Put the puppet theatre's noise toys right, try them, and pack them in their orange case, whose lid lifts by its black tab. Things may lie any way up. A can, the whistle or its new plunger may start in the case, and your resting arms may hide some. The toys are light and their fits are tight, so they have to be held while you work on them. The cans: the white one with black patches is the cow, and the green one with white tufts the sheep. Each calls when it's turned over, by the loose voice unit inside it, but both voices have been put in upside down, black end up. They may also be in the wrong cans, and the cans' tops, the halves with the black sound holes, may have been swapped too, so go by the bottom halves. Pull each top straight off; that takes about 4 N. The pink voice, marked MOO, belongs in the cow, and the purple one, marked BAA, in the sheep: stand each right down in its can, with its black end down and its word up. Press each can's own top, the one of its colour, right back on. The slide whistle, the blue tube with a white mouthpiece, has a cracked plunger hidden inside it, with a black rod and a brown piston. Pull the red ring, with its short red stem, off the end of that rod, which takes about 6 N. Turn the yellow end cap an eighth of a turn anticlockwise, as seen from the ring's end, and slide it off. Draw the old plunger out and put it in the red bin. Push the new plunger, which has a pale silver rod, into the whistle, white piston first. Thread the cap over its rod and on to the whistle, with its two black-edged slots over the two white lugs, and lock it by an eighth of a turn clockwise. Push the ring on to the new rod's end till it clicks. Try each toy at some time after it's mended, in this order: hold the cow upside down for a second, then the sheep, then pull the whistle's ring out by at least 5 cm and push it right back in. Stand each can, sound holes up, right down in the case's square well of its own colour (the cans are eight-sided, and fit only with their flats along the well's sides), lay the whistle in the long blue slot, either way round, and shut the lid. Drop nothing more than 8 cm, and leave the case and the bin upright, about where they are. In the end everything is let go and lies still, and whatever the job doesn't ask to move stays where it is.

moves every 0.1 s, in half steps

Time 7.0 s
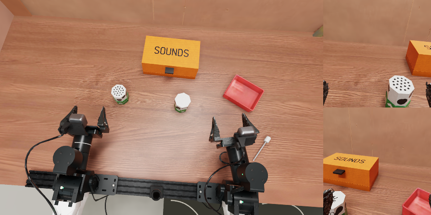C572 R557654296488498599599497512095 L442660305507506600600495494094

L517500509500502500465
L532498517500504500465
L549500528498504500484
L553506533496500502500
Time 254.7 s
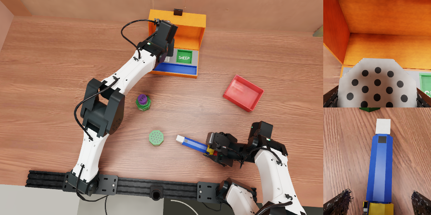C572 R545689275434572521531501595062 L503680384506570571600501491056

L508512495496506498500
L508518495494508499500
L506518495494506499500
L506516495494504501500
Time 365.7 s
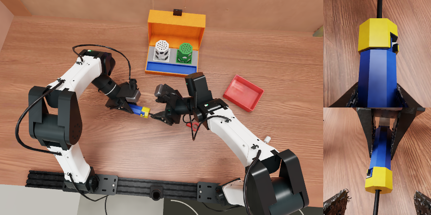C572 R494671307415552510523520595066 L476682309560569460470474408032

R457554492488510495500
R463560491483514493500
R467558493483514493500
R481542494486512495500
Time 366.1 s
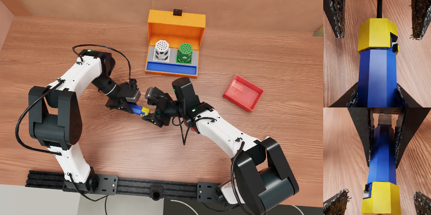C572 R487678307416553511526523594066 L476682309560569460470474408032

R495528492490508495500
R506516495494506497500
R506510497496504498500
R506510495
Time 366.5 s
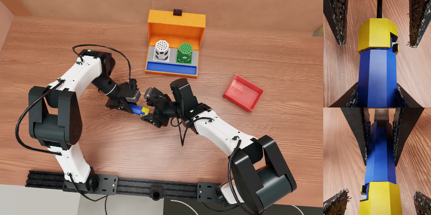C572 R486679307417554511529526592066 L476682309560569460470474408032

R506510495
R505510493
R503510494
R503510494
R503510494
R503510494
R503510494
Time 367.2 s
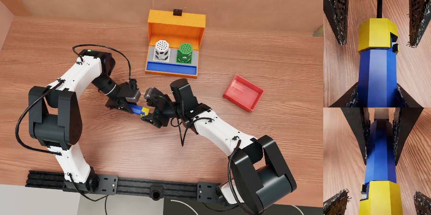C572 R487680307417554511529526592066 L476682309560569460470474408032

R504508496
R504504498
hold
hold
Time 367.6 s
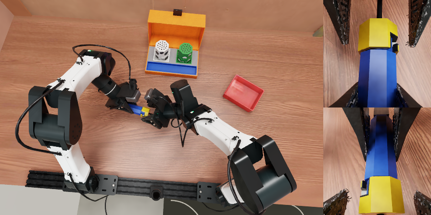C572 R487681306417555511530527592066 L476682309560569460470474408032

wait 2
R500498500500500500495
R500498500500500500495
R500498500500500500494
R500498500500500500494
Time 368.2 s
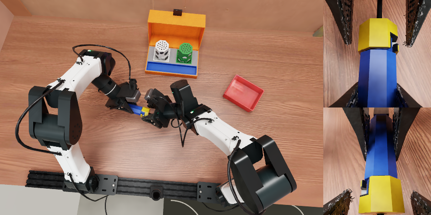C572 R487681306417555511530527592059 L476682309560569460470474408032

R500498500500500500494
R500498500500500500494
R500498500500500500494
R500498500500500500494
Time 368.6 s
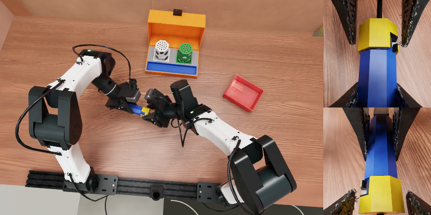C572 R487681306417555511530527592051 L476682309560569460470474408032

R500498500500500500494
R500498500500500500494
R500498500500500500494
R498498500502500500494
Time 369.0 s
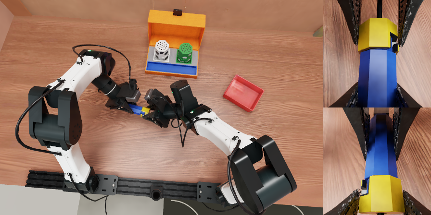C572 R487681306417555511530527591041 L476682309560569460470474408032

R498498500502500500494
R500498502502500500494
R500498502500500500494
R500496502500500500494
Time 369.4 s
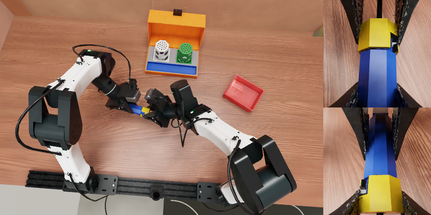C572 R487681306417555511530527591037 L476682309560569460470473408032

R500496500500500500495
R498496500502500500507
R496484500520498498500
R496472500538498495500
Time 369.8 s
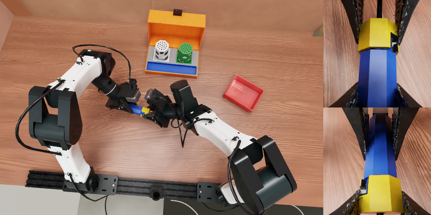C572 R487681306418556513531524592037 L476682309560569460470473408032

R496474500551498489500
R496476502555498487500
R494478505555496487500
R494478505557496487500
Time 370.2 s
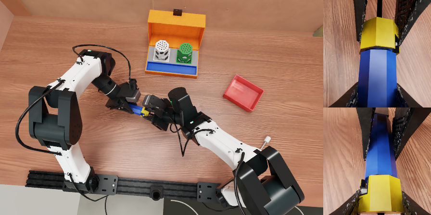C572 R488680306422557525533503594037 L476682309561568460470473409032

R494478505557496487500
R496478504557496487500
R496478504557496485500
R496478504557496485500
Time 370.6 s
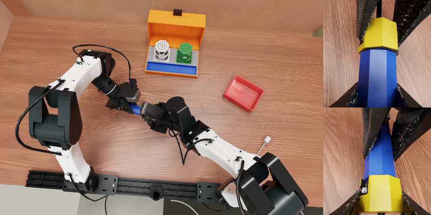C572 R487681306427554541531473591037 L476682309561569460470473409032

R496478504557498485500
R496478504555498485500
R496490504549498484500
R498502502545498482500
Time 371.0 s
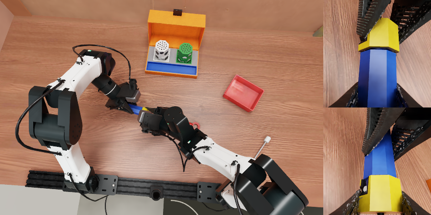C572 R488681306431548554528449582037 L476682309560569460470473409032

R497482510527498492500
R496460518510500503500
R493460517501498508500
R491458515497498510500
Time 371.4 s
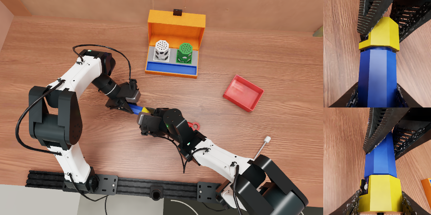C572 R488681306432549555526446580037 L476683309560569460469474409032

R489460515499498512500
R489460515501498512500
R491480509501498508500
R494500501500498504500
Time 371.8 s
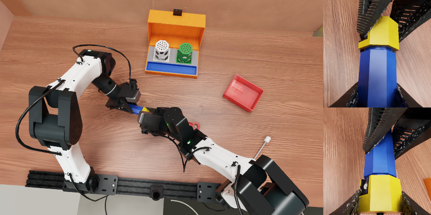C572 R488681306432550554527449582037 L476683309560569460469474409032

R494500501
R494500501
R494498503
R494498503
R494498501
R494498501
R494498503
R494498503
R494498501
R494498503
R494498503
R494498503
R494498501
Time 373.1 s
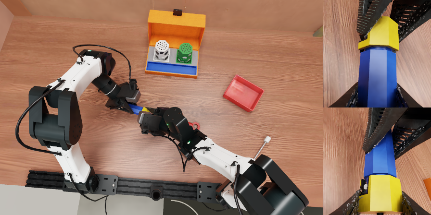C572 R488681306432550554527449582037 L476683309560569460469473409032

R506498503
R520500502502500500500
R528500500
R534498497
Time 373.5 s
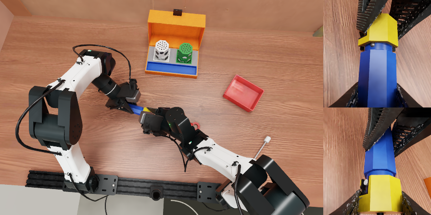C572 R489681306431549553527449582037 L476683309560569460470473409032

R536498495
R536498495
R543500492
R547498488
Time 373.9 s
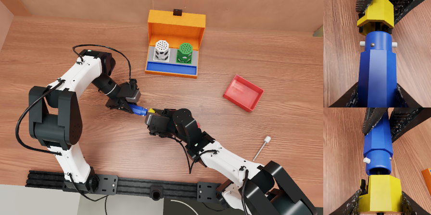C572 R495681305432549554528449581037 L476683309560569460470473409032

R551496483
R551496483
R551496481
R549496482504494498500
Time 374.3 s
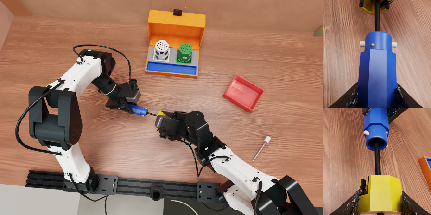C572 R504682303433550555529450581037 L476683309560569460470473409032

R548498480504494498500
R546496480504494500500
R546496480504494500500
R546496478504494500500
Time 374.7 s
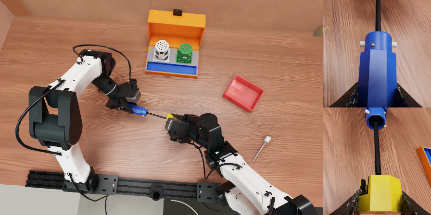C572 R512682300433550555529450581037 L476683309560569460470473409032

R544496478504492500500
R542496478504492500500
R525496484504492500500
R507496489506492501500
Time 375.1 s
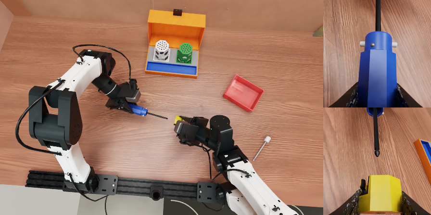C572 R519681298433550555529449581037 L476683309560569460470473409032

R497500490502492502500
R495502490500494502500
R495500492
R497500494
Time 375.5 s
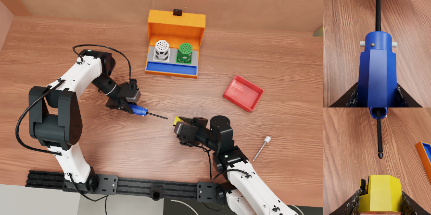C572 R518681297432550554528450582037 L476683309560569460470473409032

R497500494
R497500494
R497500494
R497500494
R497500494
R498500496
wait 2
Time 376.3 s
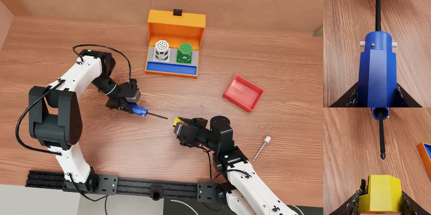C572 R518681297431550553527450582037 L476683309560569460470473409032

hold
R522502496491512507500
R543506490479526512500
R559508529464546523500
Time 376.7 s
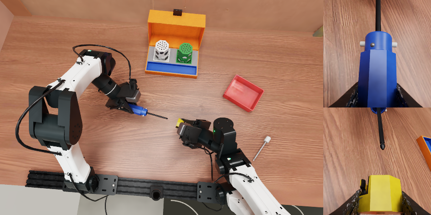C572 R521682296433550554531453583037 L476683309560569460470473409032

R558508569459560532500
R532518608455558534500
R504522630457554534500
R491522649465550531500
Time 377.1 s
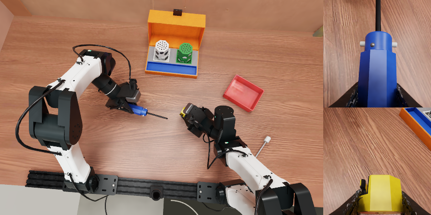C572 R526687308440554559557477579037 L476683309560569460470473409032

R487530652466548527500
R490544615476538520500
R493554579485530513500
R501562530487520507500
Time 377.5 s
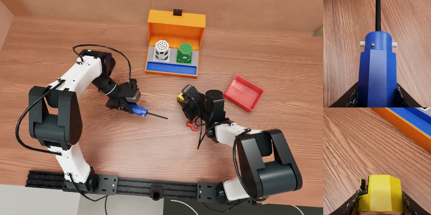C572 R524695327445555562572494569037 L476683309560569460470473409032

R504562504486512503500
R506536501492508501500
R506524497492506499500
R506514495492506501500
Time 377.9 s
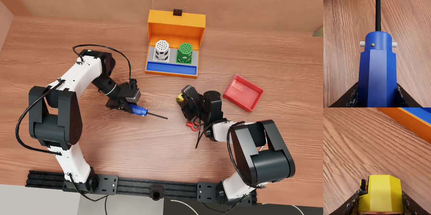C572 R524699328445556563574497567037 L476683309560569460470473409032

R505504493494504503500
R505504493494504503500
R503504494494502501500
R501506494494502501500
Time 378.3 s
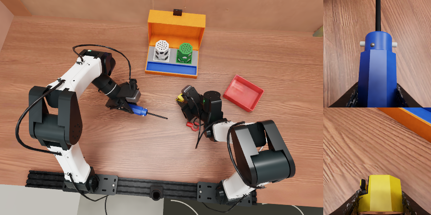C572 R524699327445556562574498567037 L476683309560569460470474409032

R502504496
R502504496
R502504496
R502504496
R502504496
R502504496
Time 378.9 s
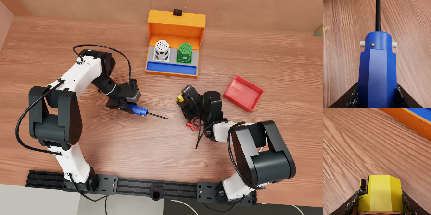C572 R524699327445556562574499567037 L476683309560569460470473409032

R502504498
R502504498
R502504498
R502504498
R502504498
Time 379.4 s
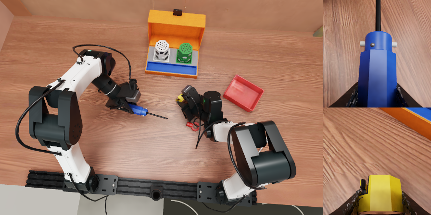C572 R524699327445556562575499567037 L476683309560569460470473409032

R502504498498502500531
R502504498498502500531
R500500504500502500515
R501498506
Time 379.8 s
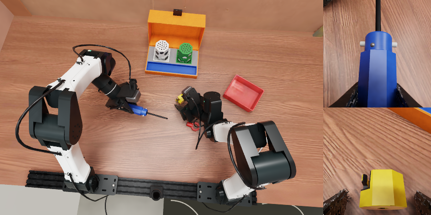C572 R524700326446558561575501566067 L476683309560569460470473409032

R501496506
R501494508
R518476494506500497500
R535458483506502497500
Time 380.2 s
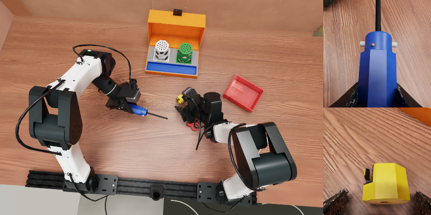C572 R524701325446559559575502566067 L476683309560569460470473409032

R542432470508496497495
R539418468508490497495
R508408475506474497494
R483402485504460498494
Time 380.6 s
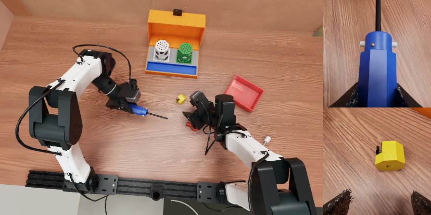C572 R530692314445567550572508568060 L476683309560569460470473409032

R465388493504448504494
R461378491509444507494
R458372474507442513494
R457370464508442519494
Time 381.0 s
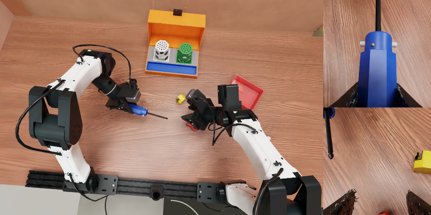C572 R525679305433570524553523582051 L476683309560569460470473409032

R451392464508450523494
R443422465506458526494
R442466485508470519494
R445494509511480513494
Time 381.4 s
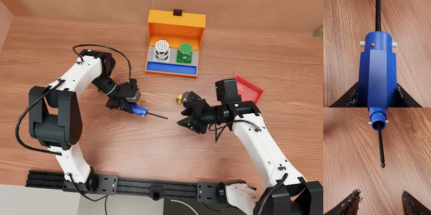C572 R519671298424565509536530588043 L476683309560569460470473409032

R464498519511490507494
R481502512503496506500
R489498509
R491498509
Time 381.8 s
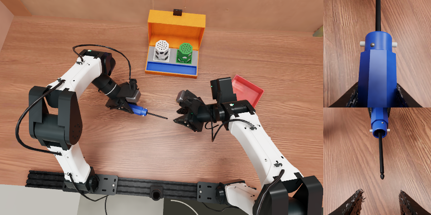C572 R515671299423563509532527591038 L476683309560569460470473409032

R493498507
R491498507
R491498507
R493500507
R493500507
R493500507
R493500507
R493500507
R492498505
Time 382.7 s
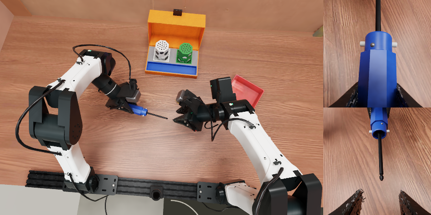C572 R515671300422562508532528591038 L476683309560569460470473409032

R494496503
R496496502
R496496502
R498498502
R498498502
R498498502
R498498502
R498498502
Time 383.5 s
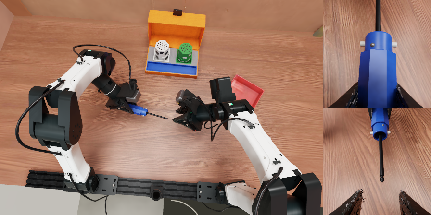C572 R515671300422562508531528591038 L476683309560569460470473409032

hold
hold
R484512503
R470528505502498500500
R462546497
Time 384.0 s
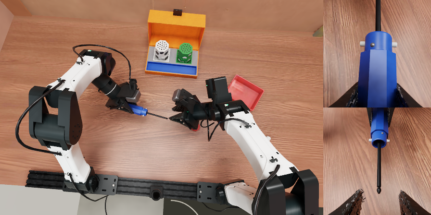C572 R511671302420560510529523593038 L476683309560569460470473409032

R461556493492502495500
R465556495490506495500
R470554497489508493500
R486542497489508493500
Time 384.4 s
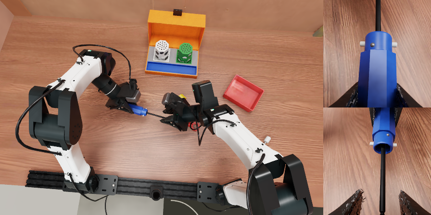C572 R503679301420559507526524594038 L476683309560569460470473409032

R500528498491508493500
R508516501493508493500
R508514501495506494500
R506512501497506494500
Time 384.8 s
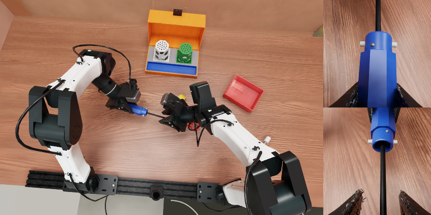C572 R502680301420560507528526593038 L476683309560569460470473409032

R506512499497504494500
R508512499497504494500
R508512499497504494500
R508512499497504494500
R508512499497504494500
R508512499497504494500
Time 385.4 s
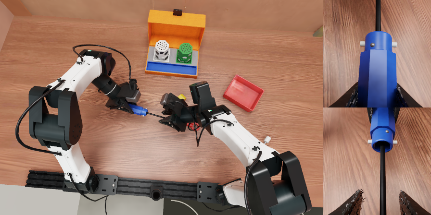C572 R502680301420560508528526593038 L476683309560569460470473409032

R508512499497504494500
R506510499498504496500
R506508499
R504504500
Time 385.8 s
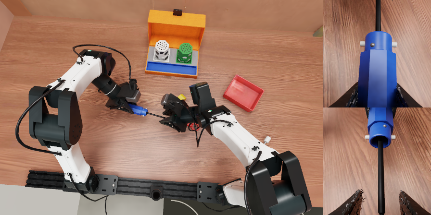C572 R503681301422561508530526592038 L476683309560569460470473409032

hold
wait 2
R502500500500500500495
R500500500500500500495
R500500500500500500490
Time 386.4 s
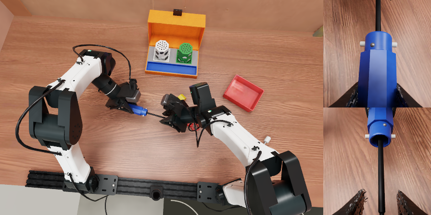C572 R503682301422562508530526592031 L476683309560569460470473409032

R500500502500500500490
R500500502500500500490
R500500502500500500490
R500500502500500500490
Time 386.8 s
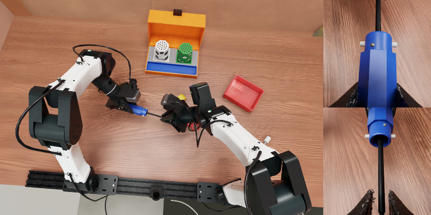C572 R503682301422562508530526592016 L476683309560569460470473409032

R500500502500500500492
R500500502500500500493
R500498502500500500495
R500498500500500500495
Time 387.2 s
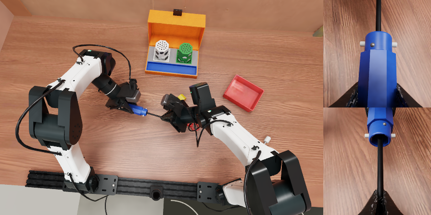C572 R503682301422562508530526592006 L476683309560569460470473409032

R500498500500500500495
hold
R500498502500500500505
hold
R518488496502500502500
R537478491505500506500
R549478488507500505500
R551480487510498505500
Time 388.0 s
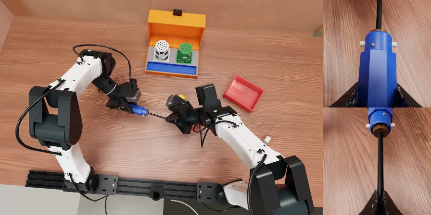C572 R508681299422562507531529591005 L477682309561569460470474408032

R545484488510496505500
R543486488512496505500 L498504500
R528486494512496505500 L498504500
R512482495512496505500 L498504500
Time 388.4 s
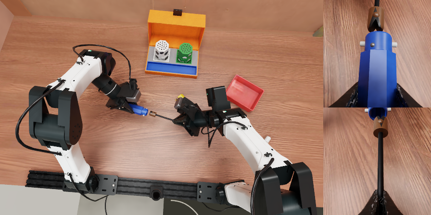C572 R514681298422562508532528591005 L477682309561569460470474408032

R524466522514504499500 L496504500
R546452544515514493500 L496502500
R583454571515528485500 L498504498
R606458589514536479500
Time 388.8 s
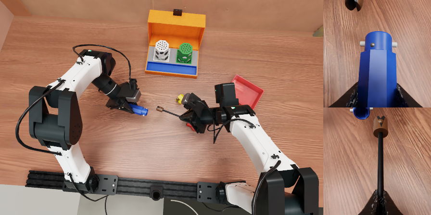C572 R520679301425565513539528588005 L477682309561569460470474408032

R626466587512540475500
R634470584512540473500
R637478578508542473500
R641482572504544474500
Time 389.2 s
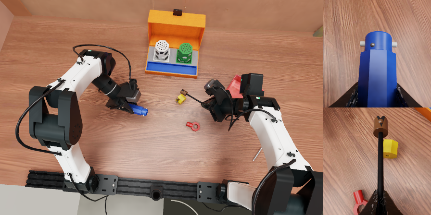C572 R544676314441574532565520574005 L477682309560569460470474408032

R644484564502544474500
R648484559500544474500
R651486551498546474500
R653488547498546474500
